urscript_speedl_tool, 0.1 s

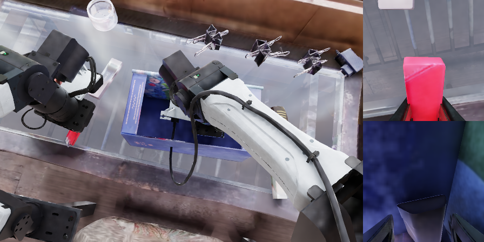R 100 583 178, 31 94 16, 13 -21 97, 54. L -217 563 163, 1 100 2, 92 0 -39, 24. Camera 625, 3 96 28, 100 -3 0

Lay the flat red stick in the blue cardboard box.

speedl(in_tool([-0.012, -0.043, -0.122, 0.54, 0.76, 0.00]), a=5) # right
rq_move(118) # right
speedl(in_tool([0.026, 0.044, -0.105, -0.02, 0.01, 0.49]), a=5) # left
rq_move(220) # left
